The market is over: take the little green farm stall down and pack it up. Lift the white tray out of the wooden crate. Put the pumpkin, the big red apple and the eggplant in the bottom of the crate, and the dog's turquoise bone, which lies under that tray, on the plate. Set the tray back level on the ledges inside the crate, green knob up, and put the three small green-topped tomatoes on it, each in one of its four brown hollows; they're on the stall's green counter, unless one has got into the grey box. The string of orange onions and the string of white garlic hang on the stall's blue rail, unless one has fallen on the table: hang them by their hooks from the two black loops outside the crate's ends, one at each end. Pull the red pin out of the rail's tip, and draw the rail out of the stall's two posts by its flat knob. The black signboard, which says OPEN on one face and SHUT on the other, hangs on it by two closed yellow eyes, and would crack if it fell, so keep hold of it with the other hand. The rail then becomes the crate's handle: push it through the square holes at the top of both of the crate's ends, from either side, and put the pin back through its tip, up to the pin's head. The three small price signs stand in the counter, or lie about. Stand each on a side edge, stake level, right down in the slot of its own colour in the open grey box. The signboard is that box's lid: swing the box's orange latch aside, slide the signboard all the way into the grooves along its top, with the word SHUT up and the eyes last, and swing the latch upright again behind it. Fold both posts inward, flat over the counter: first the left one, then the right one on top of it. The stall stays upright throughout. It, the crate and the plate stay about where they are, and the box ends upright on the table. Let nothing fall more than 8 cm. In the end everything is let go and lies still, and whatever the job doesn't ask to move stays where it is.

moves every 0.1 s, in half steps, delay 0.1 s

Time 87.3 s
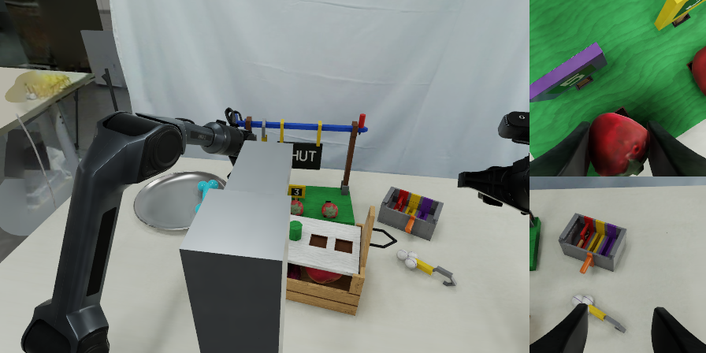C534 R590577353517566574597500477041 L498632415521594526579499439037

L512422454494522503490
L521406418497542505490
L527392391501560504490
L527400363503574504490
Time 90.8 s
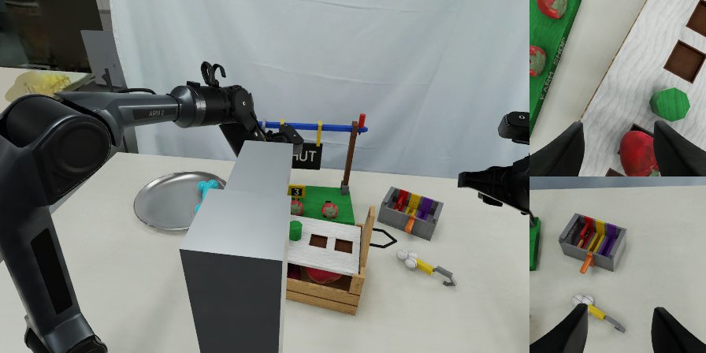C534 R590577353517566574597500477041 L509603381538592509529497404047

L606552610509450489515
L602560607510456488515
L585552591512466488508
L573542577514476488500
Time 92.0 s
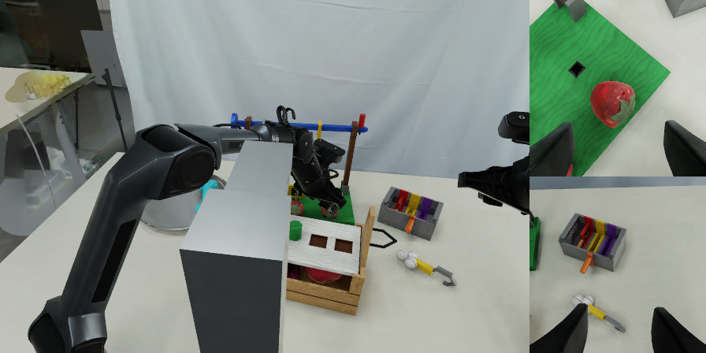C534 R590577353517565574597500477041 L535623405539588527559499420061

L501488508
L501490506
L501492504
L500494502
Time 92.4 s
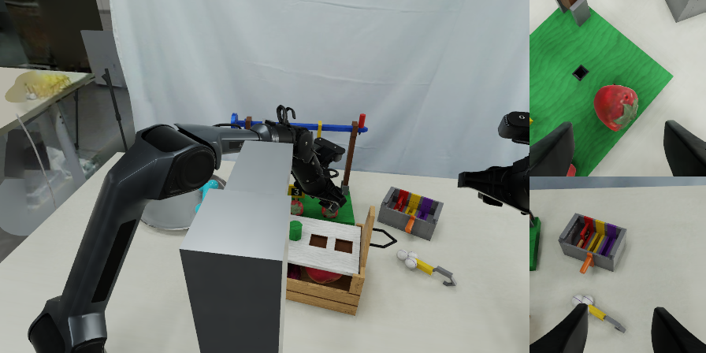C534 R590577353517565574597500477041 L535622406540587529560499420061

L500496502
L500496502
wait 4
L507516505
L516534510
L523552517
L525568517
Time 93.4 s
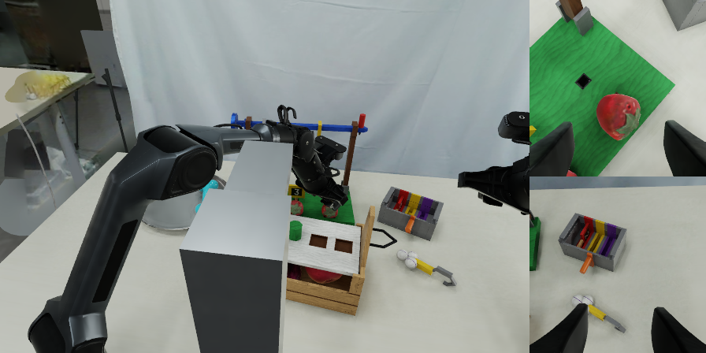C534 R590577353517565574597500477041 L537622408541586530560500420061

L522566511
L519554507
L513534504
L508520501
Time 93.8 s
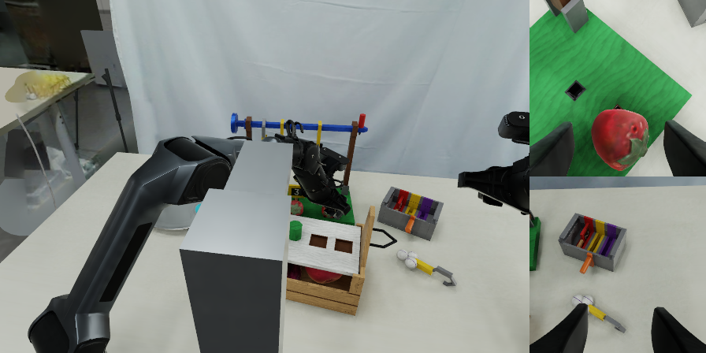C534 R590577353517565574597500477041 L540631410540587530560500420061

L504514499
L502512498
L501514496498500500464
L501514496498500500464
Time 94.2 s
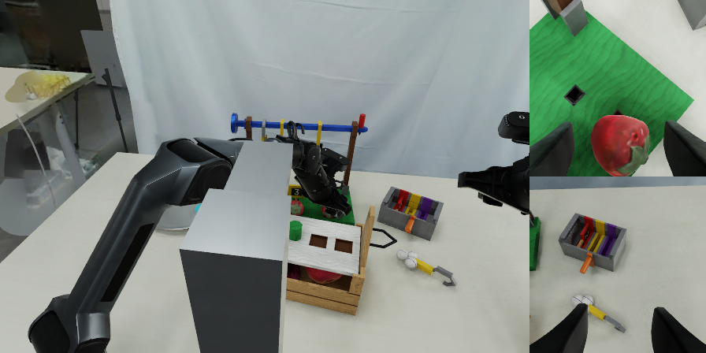C534 R590577353517565574597500477041 L540631411540586530560500420055

L499514496498500502478
L499512496496500503490
L499510496496500503490
L497510496498500500490
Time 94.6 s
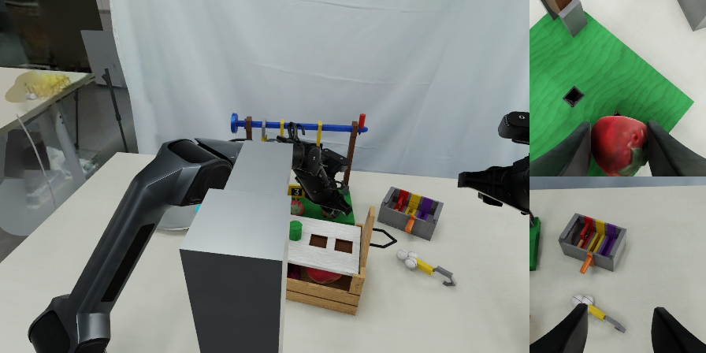C534 R590577353517565574597500477041 L540632411541586530560500420036

L497510496
L497510496
L497508496
L497508496
L497508496
L498508498
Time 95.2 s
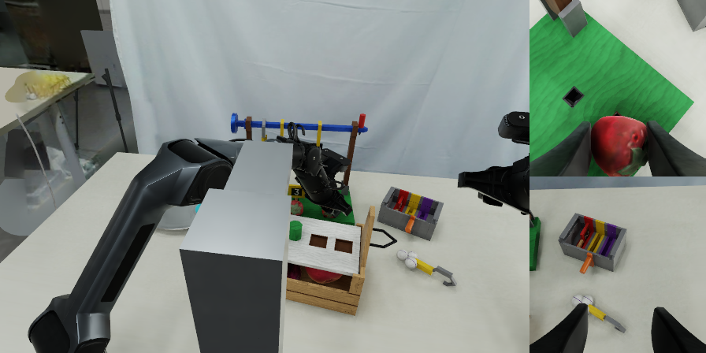C534 R590577353517565574597500477041 L540632411541586531560500420036

L498506498
L498506498
L498506498
L500506498
L498506498
L498506498
L500506498
L500504498
L498504498
L500504498
L500504498
L500504498
L500504498
L496482501
L496458503
L498446484498506502490
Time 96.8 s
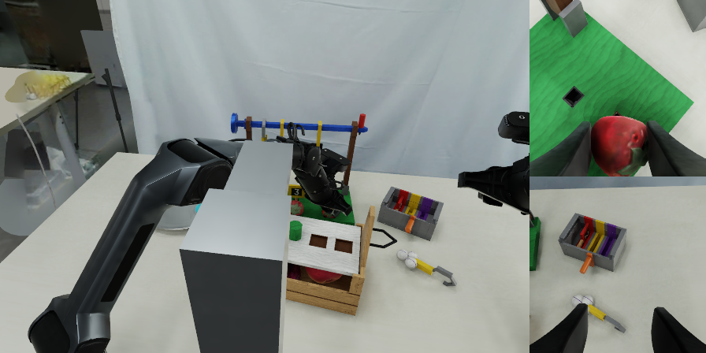C534 R590577353518565574597500477041 L540632411541586530560499420036

L500432468496512503490
L499408434499528504490
L501384405499544504490
L503366380506560501490
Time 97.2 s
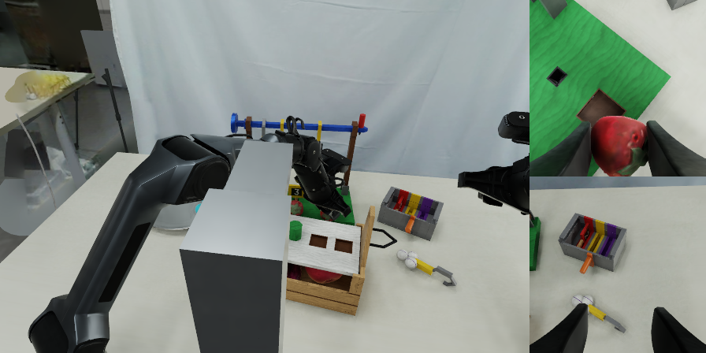C534 R590577353518565574597500477041 L539627401538590520551497414036

L502358368510570499490
L497376361511574494490
L493396362511574492490
L495418378509564489490
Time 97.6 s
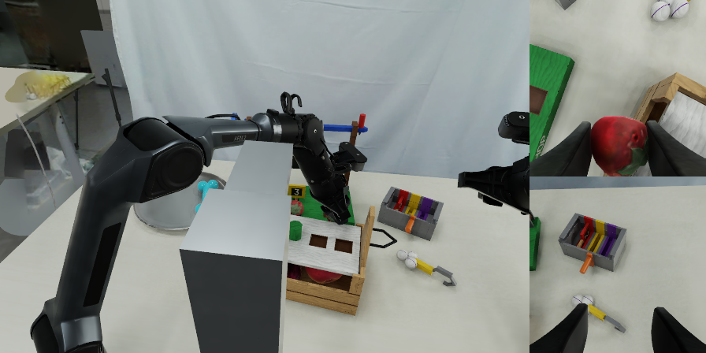C534 R590577353518565574597500477041 L538611381544590507515500401036

L498434383504556487490
L502452411500540488490
L504456445502526488490
L505480475505512489490
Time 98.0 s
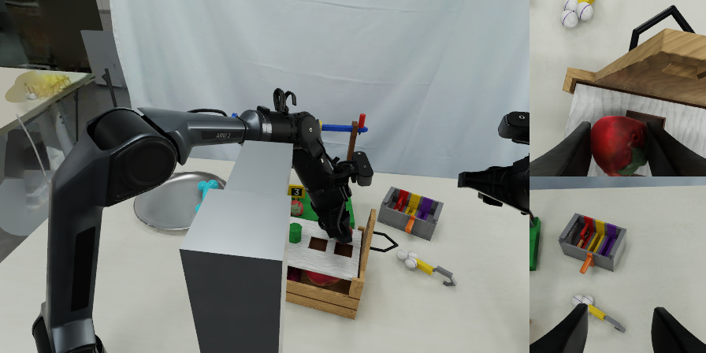C534 R590577353518565574597500477041 L538609364545589492489497401036

L503504492505506491490
L506512501507502491490
L507514507507502491490
L505512509507500493490
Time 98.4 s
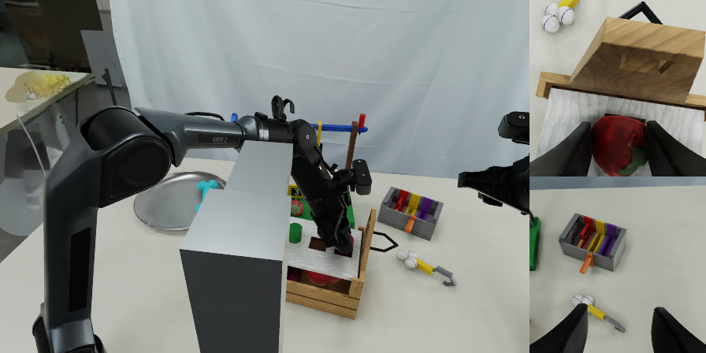C534 R590577353518565574597500477041 L538611361548587490486497401036

L503510510506500497490
L499510510506500499514
L497508510504500501510
L497508510504500501505
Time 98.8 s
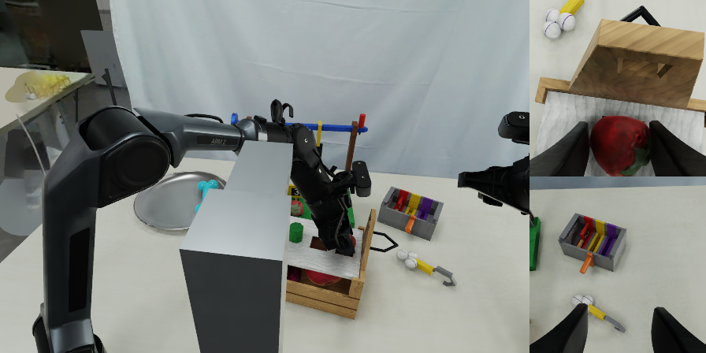C534 R590577353518565574597500477041 L538613361549587490486497401043

L500500500500500500500
L500500500
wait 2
L496484503
L493468505502500500500
L481448509
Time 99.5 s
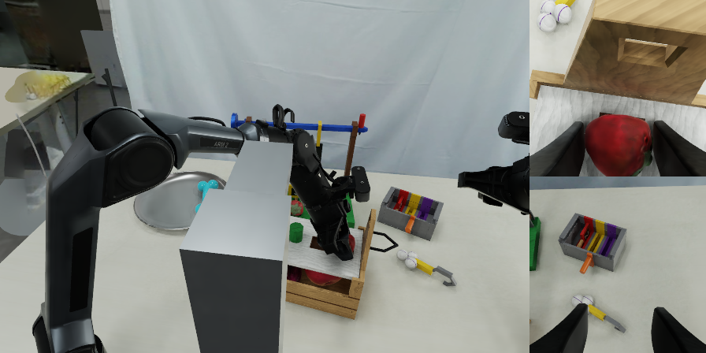C534 R590577353518565574597500477041 L538614361548587490486496401046

L471430510
L471422510
L476418514507500495500
L488430514507500493500
